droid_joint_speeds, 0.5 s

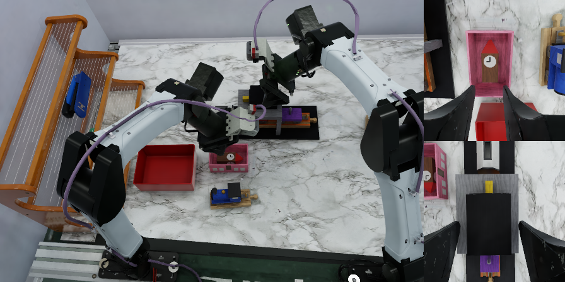R joints 24 129 123 -59 -42 -58, 432 -8 140, -1 75 -66, 100 2 1, 76. L joints -28 98 76 -52 25 58, 296 103 96, 3 -49 -87, -100 -3 -1, 34. Camera -128 5 865, 49 14 -86, 8 -99 -12

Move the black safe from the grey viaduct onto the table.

[0.01, 0.00, -0.05, 0.06, 0.00, 0.01, 0.11, 0.00, 0.00, 0.00, 0.00, 0.00, 0.00, 0.61]
